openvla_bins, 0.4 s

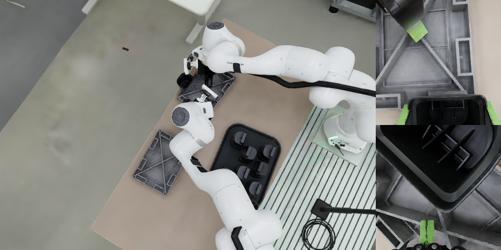R 91 -167 1566, -4 66 75, -2 -75 66, 1. L 60 -73 1506, 26 -13 96, 81 58 -13, 76. Camera 1528, 0 -23 -97

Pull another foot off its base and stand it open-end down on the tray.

128 128 128 128 128 128 1 128 127 120 128 128 128 103
